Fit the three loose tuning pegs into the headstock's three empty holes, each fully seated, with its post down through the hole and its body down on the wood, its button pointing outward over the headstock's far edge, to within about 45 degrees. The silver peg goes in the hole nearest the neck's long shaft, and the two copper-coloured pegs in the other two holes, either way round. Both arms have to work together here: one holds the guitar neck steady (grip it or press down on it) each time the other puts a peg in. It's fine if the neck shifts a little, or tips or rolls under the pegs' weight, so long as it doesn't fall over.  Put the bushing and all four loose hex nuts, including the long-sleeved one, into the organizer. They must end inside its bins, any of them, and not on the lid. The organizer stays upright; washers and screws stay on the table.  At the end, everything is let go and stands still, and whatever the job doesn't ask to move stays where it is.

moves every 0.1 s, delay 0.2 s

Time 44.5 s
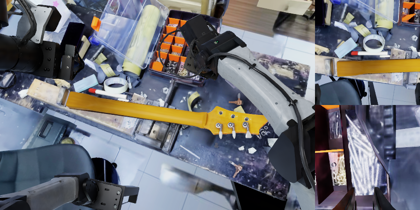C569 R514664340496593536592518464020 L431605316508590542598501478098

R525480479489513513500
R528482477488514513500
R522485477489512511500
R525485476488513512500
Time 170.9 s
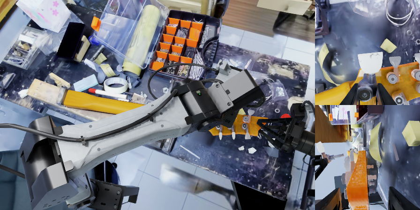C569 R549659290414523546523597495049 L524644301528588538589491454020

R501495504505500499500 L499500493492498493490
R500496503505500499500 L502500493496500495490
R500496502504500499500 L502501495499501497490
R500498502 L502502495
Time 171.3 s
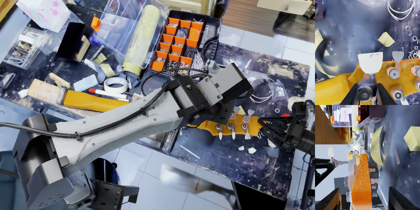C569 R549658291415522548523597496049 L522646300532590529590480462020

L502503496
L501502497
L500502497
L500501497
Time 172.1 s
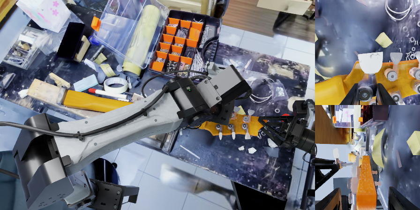C569 R550657292415521549524597500049 L524647300534590528590477463019

L499499497
L500498498
L500497499
L500497500
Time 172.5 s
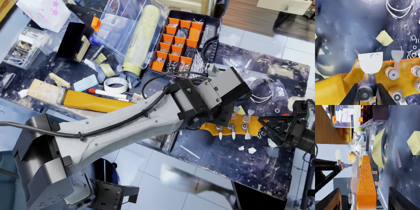C569 R550657292415521549524597500049 L523648299534590527590478463019

L500497501
L500498501
L500499501
hold
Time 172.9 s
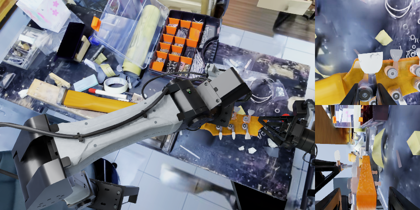C569 R549657292415521549524597500049 L523647299534590527590477462019

R500500499499500500460
R500500499499500500460
R500500500500500500478
R500499500501499500493
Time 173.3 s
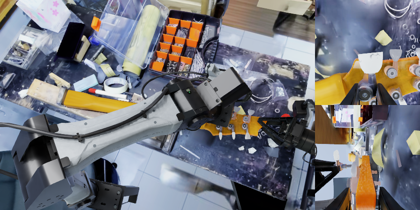C569 R549657292415521548524597499023 L523647299534590528590477462019

R500498500501499500493
R500498500501499500493
hold
hold
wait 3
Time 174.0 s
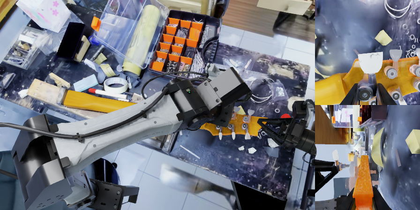C569 R549658292415522548524597499015 L523647299534590528590477462019

hold
hold
hold
L500503500501504504490
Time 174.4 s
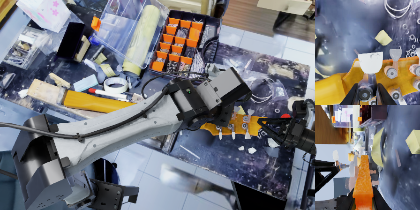C569 R549658292415522548524597499015 L523647299534590528590477462019

L501505499501508508490
L502508500501508507490
L503512500500505506490
L500517498499503505490
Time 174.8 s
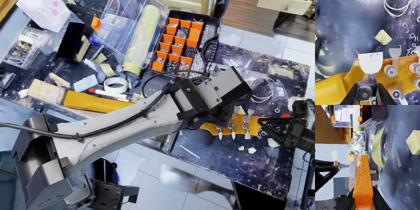C569 R549658292415522548524597499015 L524646299534590527588479458019

L501518498499502505490
L501517498499501504490
L502518498499501504490
L502517498499501503490
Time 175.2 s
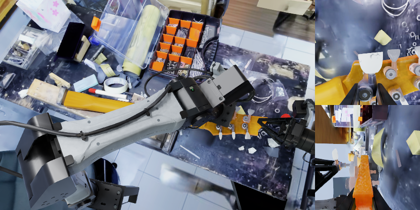C569 R549657292415521548524597500015 L524647299533590527588481455019

L501516498499501503490
L500515498499501503490
L500515498499500504490
L499515498499500504490
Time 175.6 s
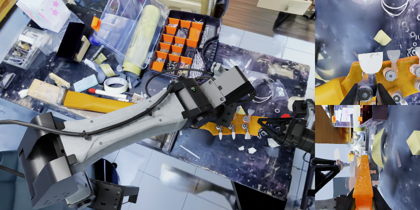C569 R549657292415521548524597500015 L525648299533590527587481455019

L499513498499500503490
L499508499
L499503500
hold
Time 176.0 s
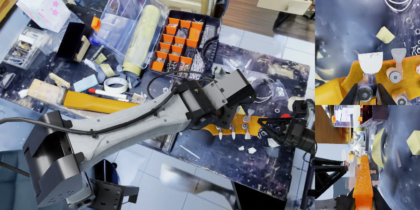C569 R549657292415521548524597500015 L525651299531591526588483455019

hold
L501503500
L502505500
L504508501499500501490
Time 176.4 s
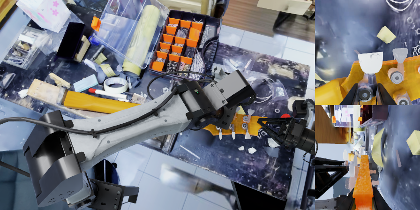C569 R549657292415521548524597500015 L525652299531591527588483455019

L506511501498500502490
L506511502497500502490
L506507504497500501490
L504503503495501498490
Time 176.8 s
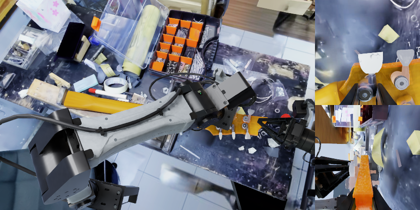C569 R549657292415521548524597500015 L525654299529592526588484455019

L504504502493501495490
L504505499494502491490
L503506499495501488490
L503506497501500489490
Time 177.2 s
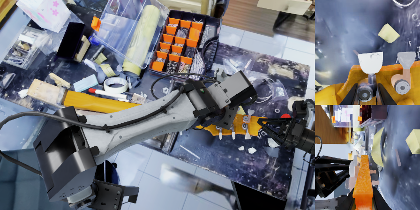C569 R550658292415522548524597498015 L526656299530593523588483455019

L503506496506499491490
L500503497510497496490
L499503500512496500490
L500504501509496506490
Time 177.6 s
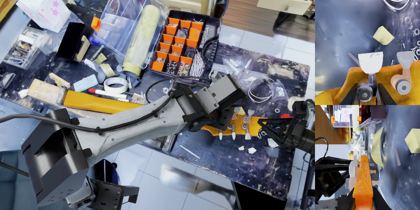C569 R550658292415522548524597498015 L526657299538589524586475454020

L501504502506496511490
L500504504500497512490
L500504505495498511490
L499504504490499506490
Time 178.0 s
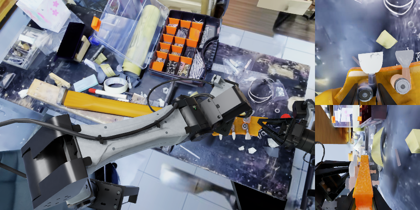C569 R550658292415522548524597498015 L526657299533587535587486454020

L500503502488501502490
L500504501490501499490
L500504501493501499490
L501504500495501500490
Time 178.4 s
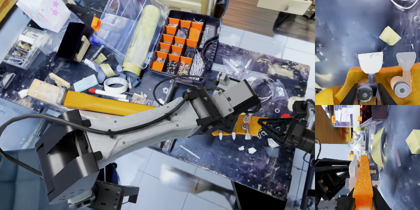C569 R550657292415521548524597499015 L527657299527592530588488455020

L501503500496501500490
L501503500497501500490
L501503500497501500490
L501503500
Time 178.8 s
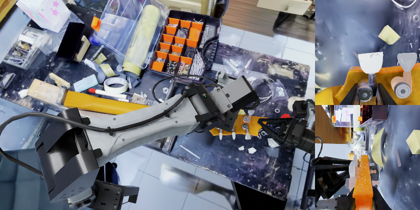C569 R550657292415521548524597500015 L527657299528592527588486455020

L501503500
L500503500
L501503500
L501503500
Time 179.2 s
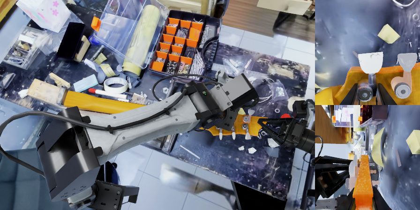C569 R550657292415521548524597500015 L527657299528593525588485455020

L501503500499500501514
L500503500500500501506
L500502500
hold
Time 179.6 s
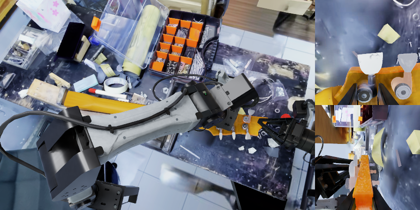C569 R550657292415521548524597500015 L527658299528593525588485455025

hold
hold
hold
R500500500499501500515 L495488500
R500500500499501500515 L493477501
